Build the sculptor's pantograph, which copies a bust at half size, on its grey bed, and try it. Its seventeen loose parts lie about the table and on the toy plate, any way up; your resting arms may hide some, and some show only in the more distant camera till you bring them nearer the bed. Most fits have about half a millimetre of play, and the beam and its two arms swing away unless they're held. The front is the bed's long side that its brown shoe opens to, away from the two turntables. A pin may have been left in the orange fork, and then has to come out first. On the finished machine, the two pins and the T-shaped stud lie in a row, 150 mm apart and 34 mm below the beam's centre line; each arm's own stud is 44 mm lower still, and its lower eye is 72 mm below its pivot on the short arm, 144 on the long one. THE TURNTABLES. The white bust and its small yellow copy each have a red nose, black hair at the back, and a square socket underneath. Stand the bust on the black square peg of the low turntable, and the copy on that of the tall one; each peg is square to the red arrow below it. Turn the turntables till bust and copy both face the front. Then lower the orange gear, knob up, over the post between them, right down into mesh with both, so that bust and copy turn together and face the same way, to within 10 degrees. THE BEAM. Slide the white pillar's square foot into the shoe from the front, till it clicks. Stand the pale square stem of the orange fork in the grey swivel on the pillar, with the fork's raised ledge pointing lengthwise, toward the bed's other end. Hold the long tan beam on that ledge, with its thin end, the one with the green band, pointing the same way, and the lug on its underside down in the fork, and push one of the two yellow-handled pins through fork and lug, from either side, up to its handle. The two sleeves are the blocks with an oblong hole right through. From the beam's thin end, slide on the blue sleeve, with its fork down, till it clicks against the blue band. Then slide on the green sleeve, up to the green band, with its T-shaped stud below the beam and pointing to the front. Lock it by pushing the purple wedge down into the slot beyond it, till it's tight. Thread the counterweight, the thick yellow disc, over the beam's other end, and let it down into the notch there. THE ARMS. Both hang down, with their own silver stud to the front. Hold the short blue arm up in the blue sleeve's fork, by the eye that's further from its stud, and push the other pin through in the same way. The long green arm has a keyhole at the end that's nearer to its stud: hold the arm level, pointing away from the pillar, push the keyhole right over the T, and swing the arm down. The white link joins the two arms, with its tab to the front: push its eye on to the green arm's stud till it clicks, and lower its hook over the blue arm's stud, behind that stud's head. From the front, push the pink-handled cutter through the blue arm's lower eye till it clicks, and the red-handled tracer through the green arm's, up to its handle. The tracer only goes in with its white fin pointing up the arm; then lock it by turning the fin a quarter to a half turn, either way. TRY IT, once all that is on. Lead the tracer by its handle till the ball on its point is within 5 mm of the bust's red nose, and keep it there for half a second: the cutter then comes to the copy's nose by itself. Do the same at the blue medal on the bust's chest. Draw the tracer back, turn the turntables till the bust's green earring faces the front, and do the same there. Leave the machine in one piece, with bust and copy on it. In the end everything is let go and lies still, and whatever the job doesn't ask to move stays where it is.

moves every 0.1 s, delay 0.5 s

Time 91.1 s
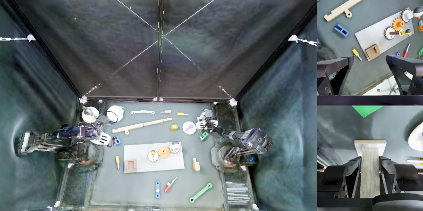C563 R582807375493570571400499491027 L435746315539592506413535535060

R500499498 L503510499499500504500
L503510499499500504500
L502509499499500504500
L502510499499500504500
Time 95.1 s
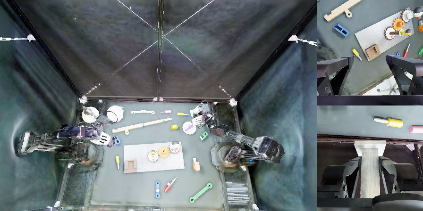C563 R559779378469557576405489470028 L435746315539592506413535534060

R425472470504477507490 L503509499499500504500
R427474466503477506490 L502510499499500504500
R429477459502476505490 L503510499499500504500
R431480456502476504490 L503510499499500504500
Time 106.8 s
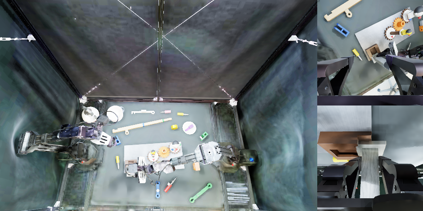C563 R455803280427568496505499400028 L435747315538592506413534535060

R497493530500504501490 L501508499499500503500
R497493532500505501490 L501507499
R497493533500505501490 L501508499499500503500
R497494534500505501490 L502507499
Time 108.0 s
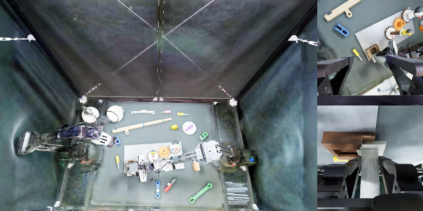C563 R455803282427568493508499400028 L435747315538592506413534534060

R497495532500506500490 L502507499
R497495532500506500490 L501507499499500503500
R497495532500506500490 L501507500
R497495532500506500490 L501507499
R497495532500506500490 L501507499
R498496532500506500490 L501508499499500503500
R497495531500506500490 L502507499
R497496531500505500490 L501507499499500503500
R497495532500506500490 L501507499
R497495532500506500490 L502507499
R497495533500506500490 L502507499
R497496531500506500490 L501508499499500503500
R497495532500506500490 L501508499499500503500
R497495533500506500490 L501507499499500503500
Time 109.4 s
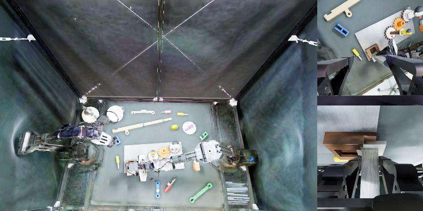C563 R455803282427568493508499400028 L435747315538592505413534535060

R497495531500506501490 L502507499
R497496532500505500490 L501507499499500503500
R497495532500505500490 L502507500
R497495532500506500490 L501507500
R497495532500506501490 L501507499
R497495530500506501490 L501507499
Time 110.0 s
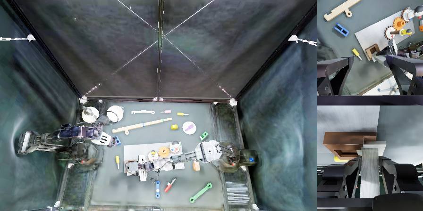C563 R455803282426567494507498400028 L435747315538592505413534535060

R497495531500506500490 L501508500499500503500
R497494531501505500490 L502507499
R497495532501505500490 L501507499499500503500
R497494528500505500490 L501507499
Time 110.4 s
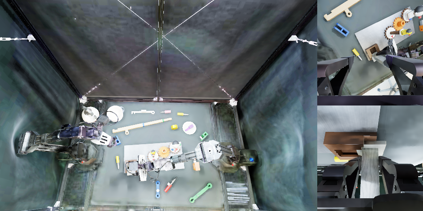C563 R455803282427567493508498400028 L435747314538592505413534535060

R497495525500505500490 L501507499
R496496523500504500490 L502507499
R496494520500504500490 L501507500499500503500
R496495517500503500490 L501508499499501503500
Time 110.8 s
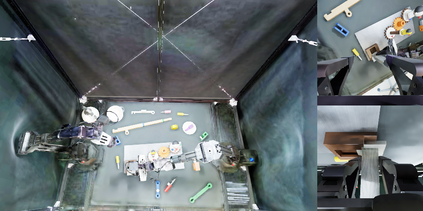C563 R455803282426567493507498400028 L435747314538592505413534534060

R495493514 L501507499
R495494513 L501507500500500503500
R495495511 L501508500500500503500
R495495511 L502507499
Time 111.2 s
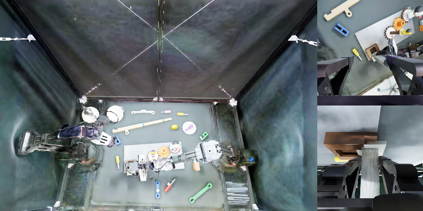C563 R455803282427568494507499400028 L435747314538592505413534534060

R495496510 L501507499499500503500
R496498510500503500490 L501507499
R496499511 L501508499499500503500
R496499511501503499490 L501507498499500503500
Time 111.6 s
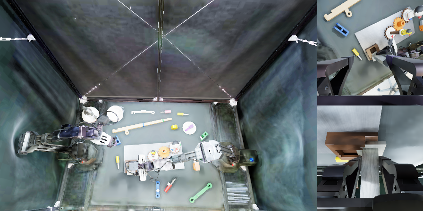C563 R455803283427568494507499400028 L435747315538592506413534534060

R497501510 L502507498
R497502510500503499490 L501507499499501503500
R497501510 L501507499
R498501510 L501507499499501503500
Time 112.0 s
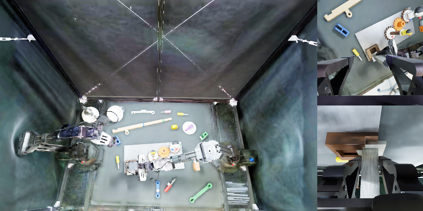C563 R455803283427568495506499400028 L435747315538592506412534534060

R500500500500500500490 L501507499
R500500500 L501507499500500503500
L501507499
L501507499499500503500
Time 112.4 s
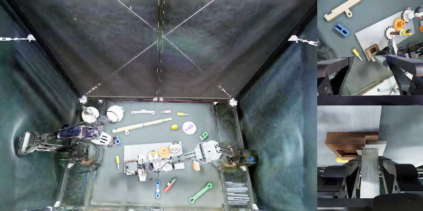C563 R455803283427569496505499400028 L435747315538592505412534534060

L502507499499501503500
R500500503 L501507499
R500499502 L501507499499501503500
R500499503 L502507499
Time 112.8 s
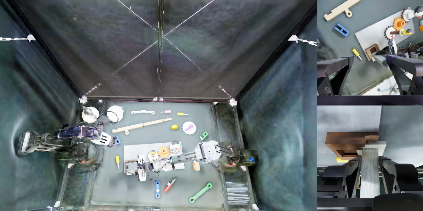C563 R455803283427569496505499400028 L435747315538592506412534534060

R499499503 L502507499
R500500503 L501507500
R500499504 L501507500500500503500
R500497507 L501507500
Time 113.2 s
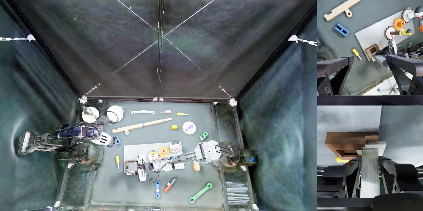C563 R455803283427568496505499400028 L435747315538592505412534534060

R499495509 L501507499499500503500
R500496511 L502507499
R499495513500502500490 L501507499
R499496514 L501507499
R499496517 L501507499
R499496520 L501507499500500503500
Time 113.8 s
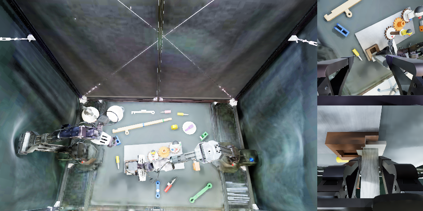C563 R455803283427568495505499400028 L435747315538592505412534534060

R499496521501503500490 L502507499
R498495523500504500490 L501506499
R497494525500504501490 L501506499
R498495527500504500490 L501505499
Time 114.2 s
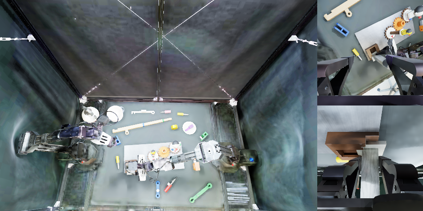C563 R455803283427569495506499400028 L435747315538592505413534534060

R498495527500503500490 L501505499
R498496529501504500490 L501505498
R498496531500505500490 L501505499
R498496532501504500490 L501505499
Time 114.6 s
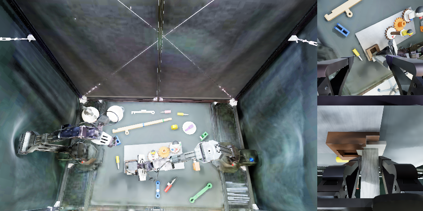C563 R455803283427569495507499400028 L435747315537593506412533534060

R498496532501504500490 L501505499
R497496532500504501490 L501505499
R498496533500504500490 L501505499
R498496533501505500490 L501505499
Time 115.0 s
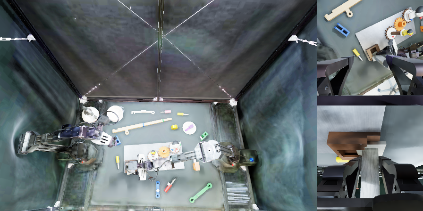C563 R455803284428569494507499400028 L435747315537593506412533534060

R497496532501505500490 L501505499
R498496529501505500490 L501504499
R497495522500504501490 L501504499
R499496515 L501505499
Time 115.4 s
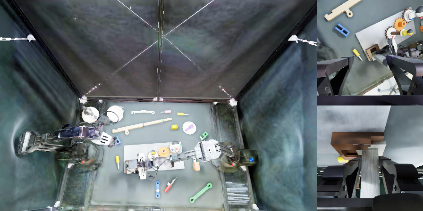C563 R455803285428569493508499400028 L435747315537593506412533534060

R499495512 L501505499
R499496512 L501505498
R499495511 L501505499
R499496511 L501504499
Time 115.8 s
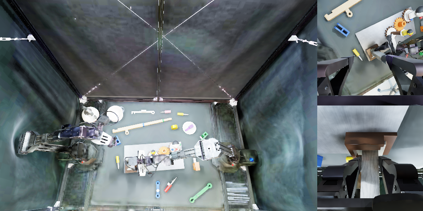C563 R455803290428569496505500400028 L435747315537593506412533534060

R499495511 L501505499
R499495510 L501504499
R499497511 L501505499
R499496511 L501504499
R499495511 L501504499
R499496511 L501504499
R499496511 L501505499
R499495511 L501505499
R499495511 L500504499
R499496511 L500503499
R499496510 L500503499
R499495510 L500503499
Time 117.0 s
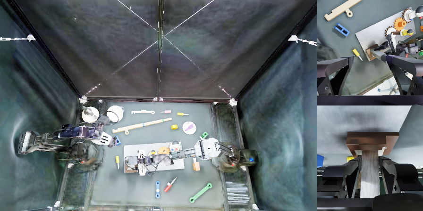C563 R455803291427569496505500400028 L435748315537593506412533534060

R499495511 L500503498
R499497510 L500503499
R499496510 L500503499
R499497509 L500503499
R499496510 L500503499
R499496511 L500503499
R499496514 L500503499
R498495517 L500503499
R498495518 L501503499
R498496521501503501490 L501503499
R498496522502504500490 L500503499
R498496523502503500490 L500503499
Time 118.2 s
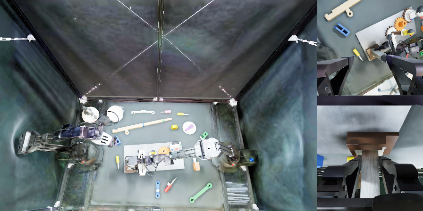C563 R455803291428569496505499400028 L435748315537593506412533534060

R498496526502503501490 L500503499
R498496527502504501490 L501503499
R498496526501504501490 L500503499
R498496526501504500490 L500503499
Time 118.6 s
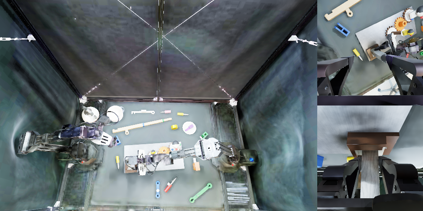C563 R455803291428569496505499400028 L435748315537593506412533534060

R498496526501504500490 L500503499
R498497526501504500490 L500503499
R498496523501503501490 L500503499
R498495520500503501490 L500503499
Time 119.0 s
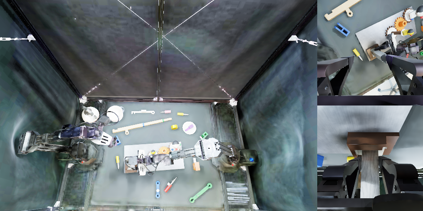C563 R455803291428569496505500400028 L435748315537593506412533534060

R498496517500503501490 L501502499
R499497515 L501502499
R499496513 L500502500
R499497510500502500490 L500502500
R499497507
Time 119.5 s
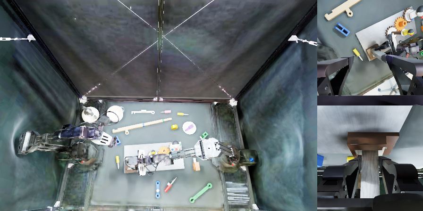C563 R455803291428569496506500400028 L435748315537593506412533534060

R499497505499501500490
R499497502 L500502499
R499496498
R499495498499500501490
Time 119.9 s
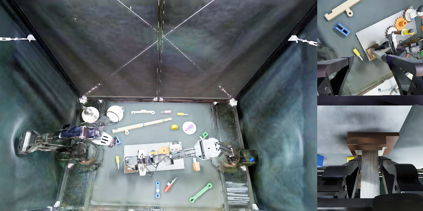C563 R455803291427569496505500400028 L435748315536593505412533534060

R499495498 L500502500
R499497498
R499496498
R499497499
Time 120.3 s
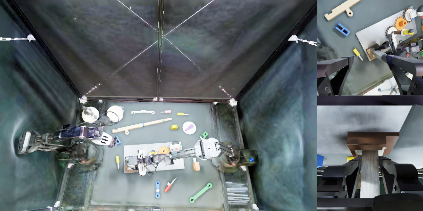C563 R455803291428569496505500400028 L435748315536593505412533534060

R499496499
R499496499
R499496499
R499495499
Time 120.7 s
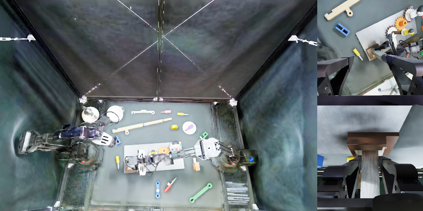C563 R455803291428569496505499400028 L435748315536593505412532534060

R499496498
R499497499
R500497498
R500497498
R499497499
R499497499
R499496499
R499496499
R500497498
R499497499
R500497498
R499497499
R499497499
R499497499
R499497499
R500496499
R499496499
R499497499500500500515
R499497499500500500515
R499496498500500501512
R499496495
R498494494
R498495492
R498495493
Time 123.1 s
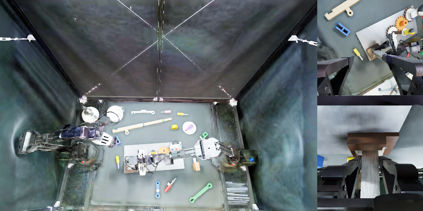C563 R455803291428569496505499400034 L435749314536593505412532534060

R506487493
R514479493
R519472489
R520467485499497502500
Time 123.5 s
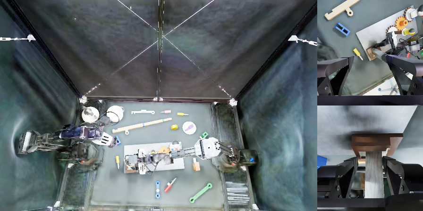C563 R455803292428569497504499400041 L435749314536593505412532534060

R517464464499492503500
R514462445499488503500
R516460427499484504500
R520459418499482504500
R524458419500481504500
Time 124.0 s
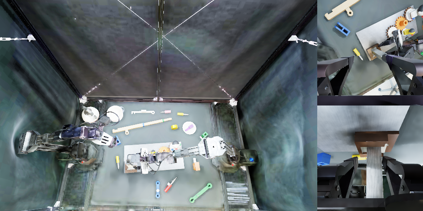C563 R461797293428569497503499400041 L435749314536593505412532534060

R527458422500481504500
R533459425501479504506
R537459427501479504506
R544460430502477504500
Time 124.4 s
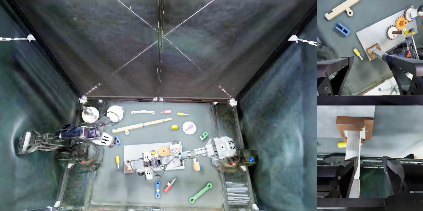C563 R466784276426566486517498401041 L435749314536593505412532534060

R550462434503476504500
R557464442506473504500
R563466448508471504500
R571478468514468504500
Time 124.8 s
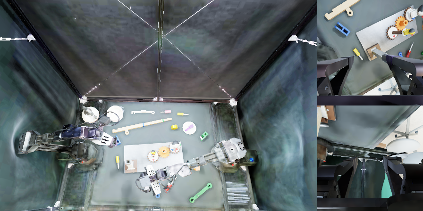C563 R475770253428564471538501408046 L435749314536593505412532534060

R576487486519466504500
R571505512523469500500
R564519530525473498500
R554531543524478494500
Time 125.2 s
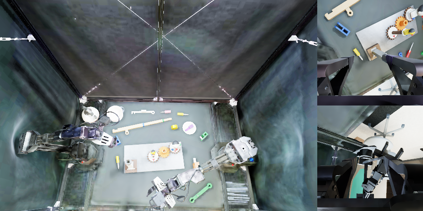C563 R493756235436563456564512424047 L435749314536593505412532534060

R547535551523483493500
R544538553522486490500
R543539552521488489500
R544540552519490487500
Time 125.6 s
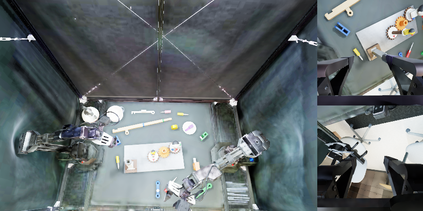C563 R515754237450572453584529455047 L435749314536593505412532534060

R546541551518491485500
R547542549518492484500
R549543547517492483500
R547545541515493483500
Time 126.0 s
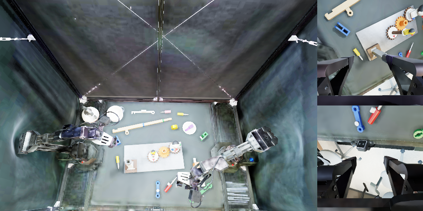C563 R532765256464587467593532482047 L435749314536593505412532534060

R545548537513494483500
R534548525510495486500
R524547515506496490500
R513540505503497494500
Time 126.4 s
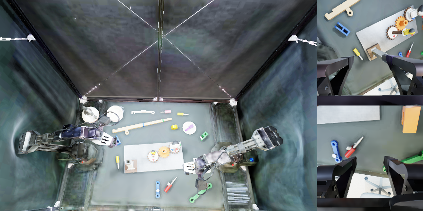C563 R550780278483598487599517498047 L435749314536593505412532534060

R507533501502497495500
R505522499501498496500
R505514499501498496500
R504509498501498497500
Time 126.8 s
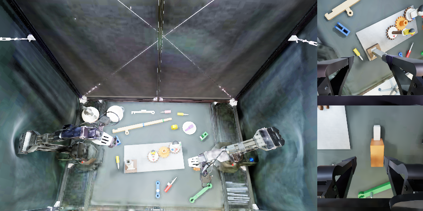C563 R561792289496600497600504503047 L435749314536593505412532534060

R504508498501498496500
R504507498501498496500
R504507497501498496500
R504507497501498497500
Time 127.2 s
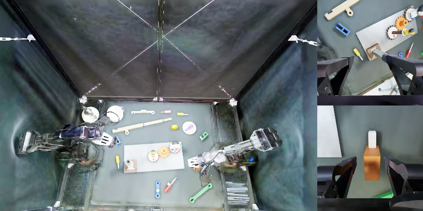C563 R562801290498600499600502504047 L435749314536593505412532534060

R504506497501498497500
R504506497501498497500
R504506497501498497500
R504507497501498497500
